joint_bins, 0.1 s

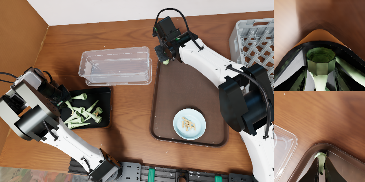R joints 37 136 114 -34 4 6, 496 78 89, 49 27 -83, 47 -88 0, 7. L joints 46 123 85 -54 0 -1, 268 531 19, -1 -1 -100, 73 -69 0, 35. Camera 40 24 754, 37 22 -91, 10 -98 -19

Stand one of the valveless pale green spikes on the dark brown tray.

128 128 129 128 128 128 12 128 128 128 128 128 128 87
